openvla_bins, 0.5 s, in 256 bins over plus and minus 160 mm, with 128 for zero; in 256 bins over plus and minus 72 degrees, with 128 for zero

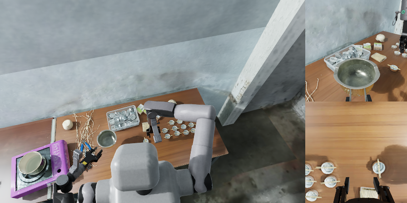R 8 226 1243, 6 66 75, -98 20 -10, 50. L -345 310 1154, 45 -46 77, 88 39 -28, 36. Camera 1269, -3 -56 -83

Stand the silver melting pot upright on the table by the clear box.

128 128 128 128 128 128 183 175 137 179 129 135 140 0
